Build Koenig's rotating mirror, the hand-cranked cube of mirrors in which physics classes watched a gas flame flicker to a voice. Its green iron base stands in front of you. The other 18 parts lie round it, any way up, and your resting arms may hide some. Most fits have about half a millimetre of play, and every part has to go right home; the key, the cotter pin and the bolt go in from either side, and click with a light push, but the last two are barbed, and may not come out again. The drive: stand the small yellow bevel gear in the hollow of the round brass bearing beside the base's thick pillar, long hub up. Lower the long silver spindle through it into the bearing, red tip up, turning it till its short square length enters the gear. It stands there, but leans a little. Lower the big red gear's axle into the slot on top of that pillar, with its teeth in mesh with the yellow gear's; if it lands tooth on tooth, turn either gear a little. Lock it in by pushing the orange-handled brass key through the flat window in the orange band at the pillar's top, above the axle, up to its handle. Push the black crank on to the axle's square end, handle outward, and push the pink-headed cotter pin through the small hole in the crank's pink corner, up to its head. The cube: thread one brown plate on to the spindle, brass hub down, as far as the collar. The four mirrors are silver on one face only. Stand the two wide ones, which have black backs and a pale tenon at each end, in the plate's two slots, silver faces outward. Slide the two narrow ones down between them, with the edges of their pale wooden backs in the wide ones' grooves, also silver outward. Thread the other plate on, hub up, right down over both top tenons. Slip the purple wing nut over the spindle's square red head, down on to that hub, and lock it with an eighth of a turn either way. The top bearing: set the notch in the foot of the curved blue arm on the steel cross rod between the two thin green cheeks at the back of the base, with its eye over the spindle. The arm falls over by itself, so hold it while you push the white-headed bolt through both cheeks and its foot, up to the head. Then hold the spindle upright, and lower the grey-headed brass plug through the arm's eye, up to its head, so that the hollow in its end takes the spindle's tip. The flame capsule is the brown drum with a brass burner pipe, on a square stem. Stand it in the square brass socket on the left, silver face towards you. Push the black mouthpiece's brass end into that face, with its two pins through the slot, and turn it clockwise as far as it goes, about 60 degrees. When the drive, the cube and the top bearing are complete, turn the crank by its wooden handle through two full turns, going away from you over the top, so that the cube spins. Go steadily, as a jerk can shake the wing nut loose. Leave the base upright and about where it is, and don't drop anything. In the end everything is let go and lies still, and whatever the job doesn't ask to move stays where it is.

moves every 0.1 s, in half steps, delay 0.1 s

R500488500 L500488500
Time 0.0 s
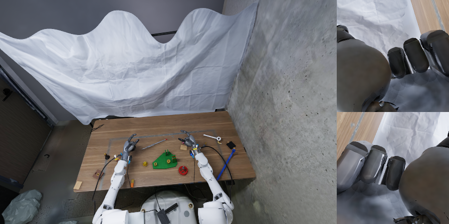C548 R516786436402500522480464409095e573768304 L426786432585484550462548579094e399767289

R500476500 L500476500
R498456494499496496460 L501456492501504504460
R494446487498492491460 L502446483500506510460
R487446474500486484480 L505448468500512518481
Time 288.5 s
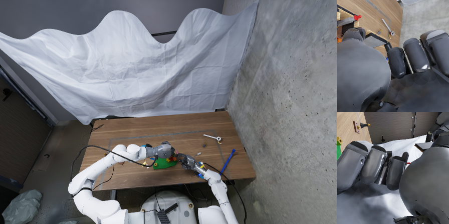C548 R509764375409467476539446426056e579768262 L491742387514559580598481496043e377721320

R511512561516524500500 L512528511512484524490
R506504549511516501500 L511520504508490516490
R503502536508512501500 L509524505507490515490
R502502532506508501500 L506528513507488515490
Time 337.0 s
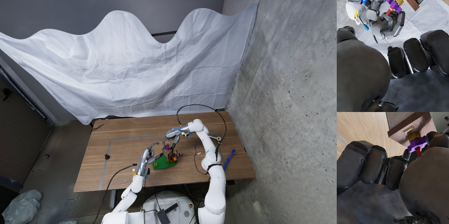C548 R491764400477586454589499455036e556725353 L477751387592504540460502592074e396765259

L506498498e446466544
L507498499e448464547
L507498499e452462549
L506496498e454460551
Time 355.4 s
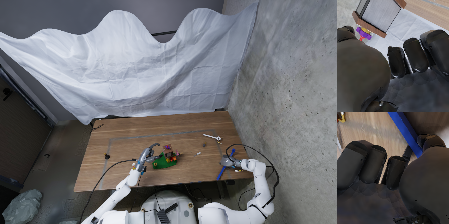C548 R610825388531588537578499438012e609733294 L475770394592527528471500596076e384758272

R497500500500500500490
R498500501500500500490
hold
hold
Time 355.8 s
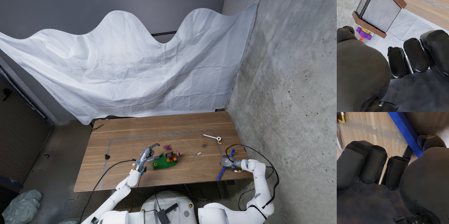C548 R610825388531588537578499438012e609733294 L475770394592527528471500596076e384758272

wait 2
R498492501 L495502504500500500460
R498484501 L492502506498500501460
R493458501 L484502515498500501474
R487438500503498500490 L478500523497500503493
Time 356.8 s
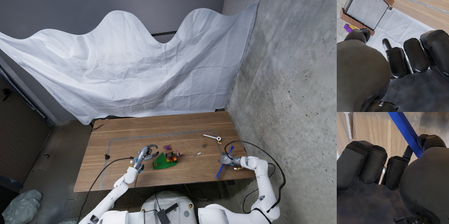C548 R604811388530587539580500440012e612728289 L470772399592530526472504596027e383757275

R447448494504490499490e501504476 L470502530494498505500
R438448496506490501490 L470500532495500504500
R462466500506494501490 L479498522
R459468497506492501490 L471500528495500504500
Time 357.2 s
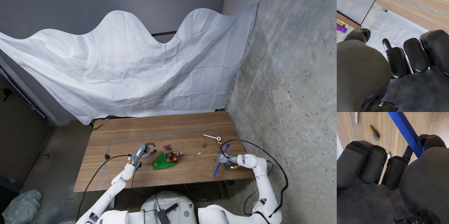C548 R594801387528586543583501444012e612728286 L465774403591533525471507596027e382755277

R451462494504492499490 L462502536491500505500
R436450498506490501490e506482492 L448502547491498508500
R460466499504492499490e506478495 L465498533497498505500
R463472496503492497490 L462496533494498505500
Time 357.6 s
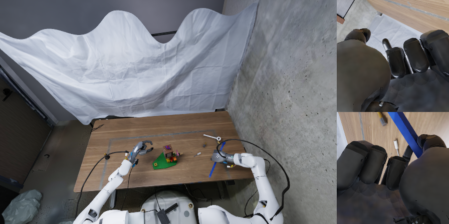C548 R585794387525584548586503449012e613728284 L458775409590538523471512595027e380753281

R451468494503492497490 L453502538487500506500
R435454496506490501490 L438500550485498507500
R458468498504492499490 L458494537493498503500
R459468500504492499490e504480502 L460490530490500503500
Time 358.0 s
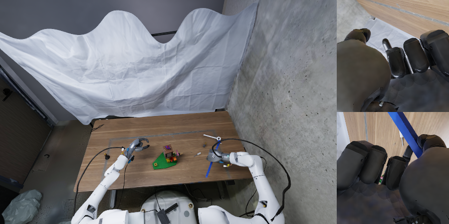C548 R576788385524583550588503453012e613726283 L449777416588542519471519594027e378750286

R448464499504492499490e505476503 L454494529483502504500
R435458496506488498490 L436488542482498507500
R459476497503492497490 L458486531491498505500
R458472498504492499490 L465482521488500502500
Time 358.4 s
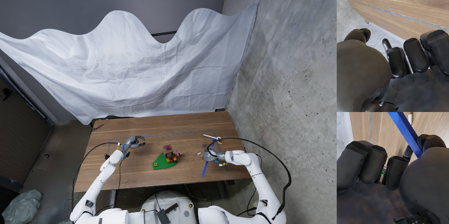C548 R566782385521582554591504458012e614723284 L441777421587547513470529591027e377747291

R448466499507492499490 L464482513482502500500
R429458496507488499490 L451476519478500502500
R456472500504492499490 L467478516488500502500
R456474500504492499490 L477472506489500499500
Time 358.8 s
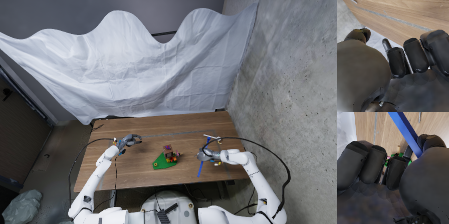C548 R556776384518580557593505463012e614721285 L434775423587548506471541587027e375742295

R443472497506490498490 L482470491482502497500
R427464495507488499490 L477460490479502499500
R455476498504492499490e497506518 L487466497489502499500
R455478498504492499490e496508521 L498462488490502498500
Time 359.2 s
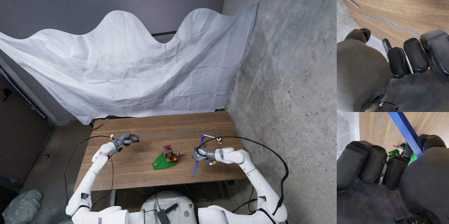C548 R546771384515578561595505469012e614717288 L430770421588547499473552581027e373737297

R440472500506490501490 L504460471482504494500
R425464497507488499490 L502448465481504495500
R455480498506492498490e496498524 L500460482490502498500
R453482497506490498490e496504527 L510460477492502496500
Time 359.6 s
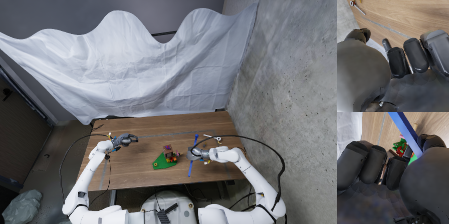C548 R535766383512576564597506474012e614715293 L430764416590544492476562574027e371733298

R436476498506490501490 L520458461485504494500
R423466498507488499490 L521448452485504494500
R456482497505492496490e497488528 L511462473492502496500
R458486496505492496490e494518533 L514468473495502497500
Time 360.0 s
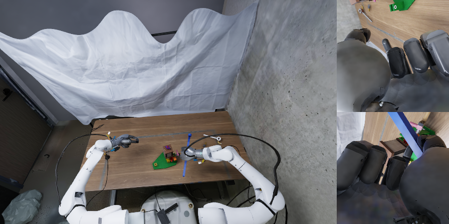C548 R524763383509574567598506481012e613711299 L433757408591539486481570568027e369729297

R433480497507490502490 L522470464491504495500
R419470496508486501490 L527462457491504495500
R448478499506490501490 L515476475496502498500
R445478499507490502490e472556548 L510484484499502498500
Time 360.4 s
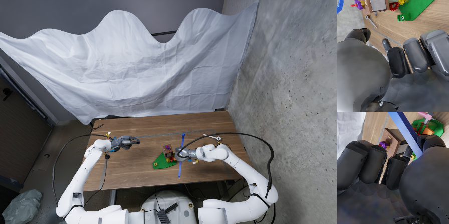C548 R513761382505572569599505487012e610717307 L437751401592535482485575564027e367727296

R435482499507490499490e463562556 L509490485
R414480493505486503490 L512488483496502498500
R443482497504490502490 L508492491
R447486494506490501490 L505494496
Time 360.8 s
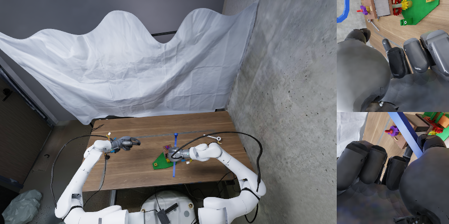C548 R502758381501570572600506493012e604725317 L439749398592533480486577563027e367726295

R437490495507490499490 L503496500
R420490490507486499490 L501496502
R445490493506490501490
R446492497504490502490
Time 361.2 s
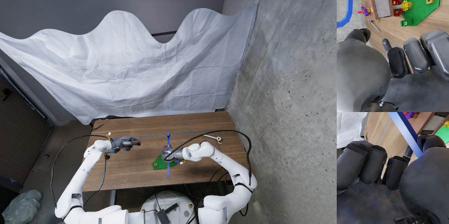C548 R490757380497567574600505500012e597729325 L439749398592533480486577562027e367726295

R438496499506490501490
R422496493506488501490 Le504510502
R448496493504492499490 Le504512502
R449498495504492499490
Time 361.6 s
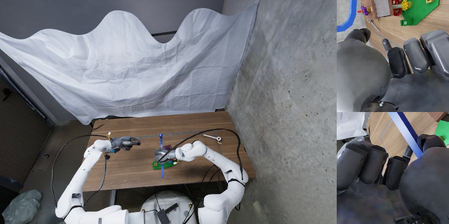C548 R479757380492565576600505507012e589732333 L439748398592533480486577563027e367726295

R436502498506490501490
R422504493506486501490
R448502493503490500490
R457504494503492500490
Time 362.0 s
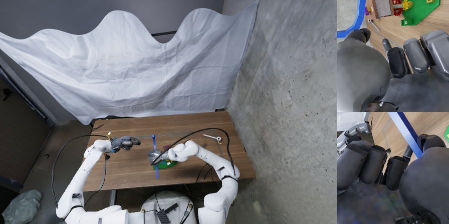C548 R467758379487562578599504513012e581735339 L439748398592533480486577563027e368727295

R458508498503494500490
R455510493503492500490e473498517
R464506493503494500490e480494514
R472504497
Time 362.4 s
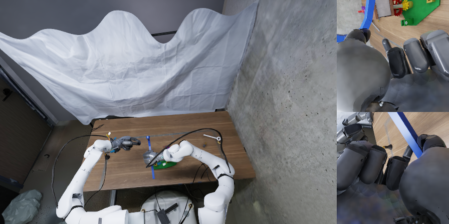C548 R460760379484560578598504518012e575736342 L439748398592533480486577563027e368727295

R477502498500496500490
R483504498
R484502500503498500490
R485504497
